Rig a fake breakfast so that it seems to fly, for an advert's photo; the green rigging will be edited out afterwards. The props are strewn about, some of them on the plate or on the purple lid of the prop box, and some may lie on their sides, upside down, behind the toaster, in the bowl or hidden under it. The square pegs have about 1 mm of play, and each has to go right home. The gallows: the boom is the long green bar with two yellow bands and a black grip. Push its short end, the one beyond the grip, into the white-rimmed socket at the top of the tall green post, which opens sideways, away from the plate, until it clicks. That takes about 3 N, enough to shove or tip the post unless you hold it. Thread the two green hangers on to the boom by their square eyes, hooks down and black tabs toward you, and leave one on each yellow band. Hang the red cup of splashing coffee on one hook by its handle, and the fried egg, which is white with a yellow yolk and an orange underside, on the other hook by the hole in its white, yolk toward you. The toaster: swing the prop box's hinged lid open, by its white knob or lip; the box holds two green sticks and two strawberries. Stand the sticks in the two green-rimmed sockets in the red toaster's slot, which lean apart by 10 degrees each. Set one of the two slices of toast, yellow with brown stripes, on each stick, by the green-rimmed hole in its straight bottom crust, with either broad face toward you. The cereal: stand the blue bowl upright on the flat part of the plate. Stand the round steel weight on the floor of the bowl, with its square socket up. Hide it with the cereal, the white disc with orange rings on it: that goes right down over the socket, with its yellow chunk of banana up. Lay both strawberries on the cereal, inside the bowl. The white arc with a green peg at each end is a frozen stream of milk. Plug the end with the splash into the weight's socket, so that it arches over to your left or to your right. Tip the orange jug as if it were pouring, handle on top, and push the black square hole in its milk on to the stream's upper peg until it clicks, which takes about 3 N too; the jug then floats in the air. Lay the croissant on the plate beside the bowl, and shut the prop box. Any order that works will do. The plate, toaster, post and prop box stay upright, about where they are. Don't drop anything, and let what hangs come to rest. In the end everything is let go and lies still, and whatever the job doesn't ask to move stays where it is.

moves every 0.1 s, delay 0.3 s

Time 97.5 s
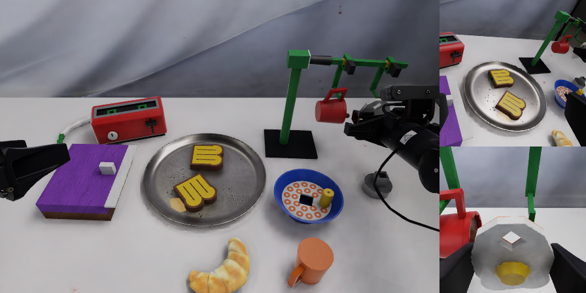C543 R578595374503535594600507495060 L442564319554532577584473452099

R502495503 L496503502
R502495503 L497503502
R502495502 L497502502
R501497501 L498501502
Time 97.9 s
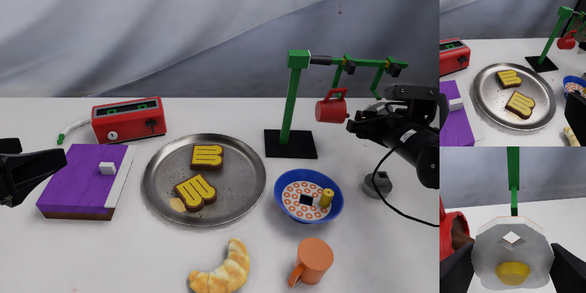C543 R579595374503535594599509493060 L441564319554532578584475452099

R500498500 L499501501
R499498500
R499498501
R499498501
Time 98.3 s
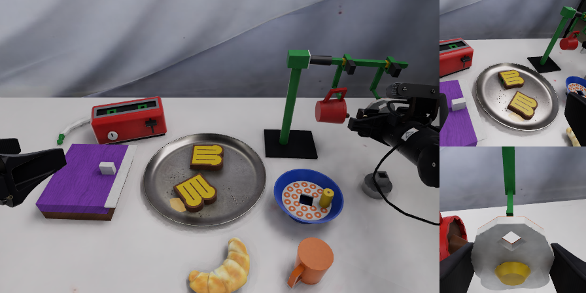C543 R579594374504534594599509493060 L440565319552532579585475454099

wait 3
R500499503
R500498506501498499490
R500498508
R500501505
R500503502
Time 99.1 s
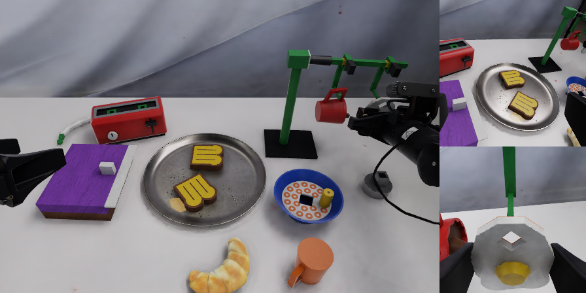C543 R579593376503533594599509493060 L440565319552532579585475454099

R501504500
R501504500
R501504500
R501504499
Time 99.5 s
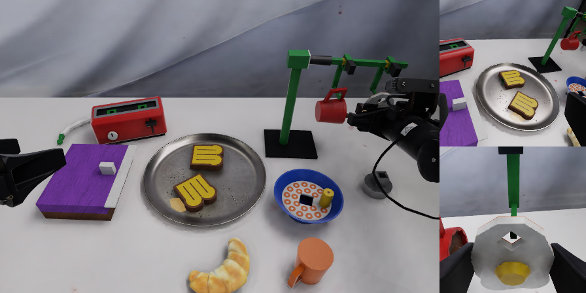C543 R579593377502532595600508495060 L440565319552532579585475454099

R501503499
R500502499
hold
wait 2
R500501500
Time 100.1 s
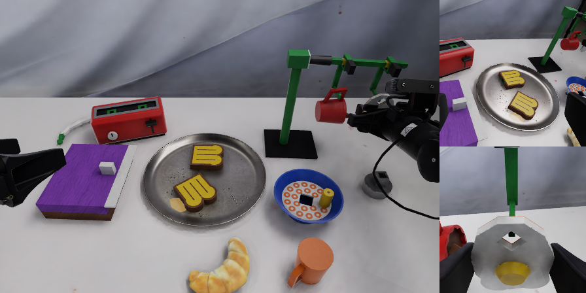C543 R579593377502533594600508495060 L440565319552532579585475454099

R500502500
hold
hold
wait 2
R501499501
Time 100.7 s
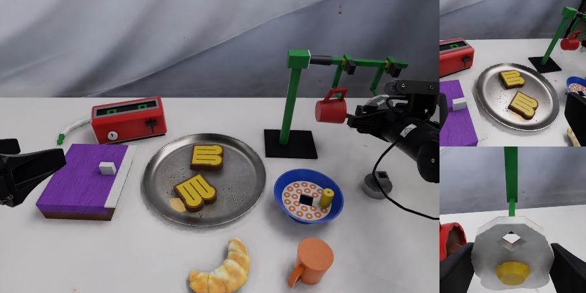C543 R579594377502534594599508494060 L440565319552532579585475454099

R501499502
R501499503
R502498505
R502498505
R501498505
R501499506
R501499507
